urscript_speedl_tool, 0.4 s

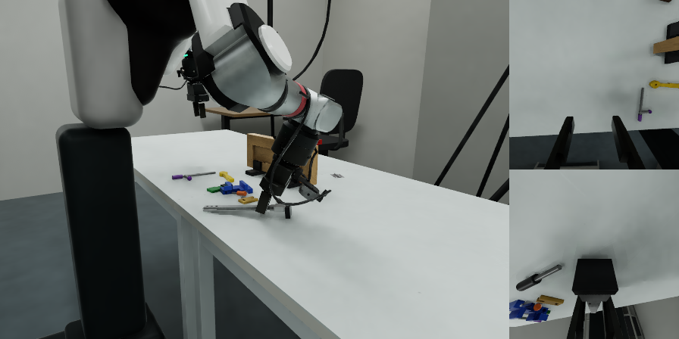R 19 304 846, -25 97 6, -22 0 -98, 22. L -203 141 1406, 26 96 13, 46 -1 -89, 49. Camera 328, 0 25 97, 100 0 0

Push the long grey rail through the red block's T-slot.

speedl(in_tool([-0.019, -0.011, -0.136, 0.05, -0.01, 0.10]), a=5) # right
rq_move(201) # right
speedl(in_tool([0.068, 0.184, 0.027, -0.23, 0.04, 0.65]), a=5) # left
rq_move(225) # left
